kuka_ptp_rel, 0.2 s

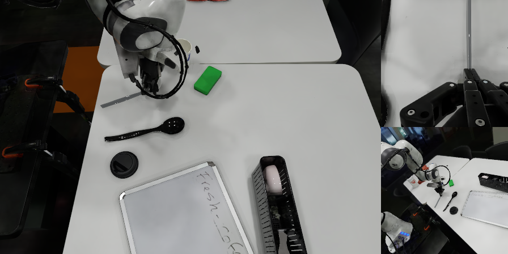R joints -16 49 27 -117 -34 135 20, 454 111 34, -33 -9 -94, -26 97 0, 3. Camera 585 -363 682, 1 46 -89, 100 -5 -1

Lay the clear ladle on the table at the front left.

PTP_REL {A1 0.14, A2 -0.04, A3 -0.13, A4 0.01, A5 0.15, A6 0.03, A7 -0.11}
GRIP(0.0)
